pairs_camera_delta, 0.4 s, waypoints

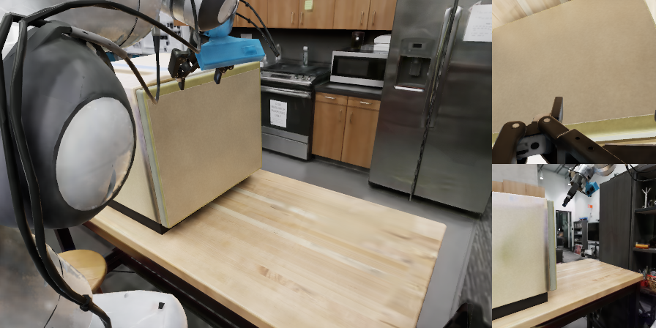R -112 -189 765, -25 53 81, -86 26 -44, 88. Camera 622, -4 -90 -44

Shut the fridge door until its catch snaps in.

position x=-1 y=+0 z=-3 rotation rx=-0.1 ry=+0.3 rz=+0.5 grip=-1
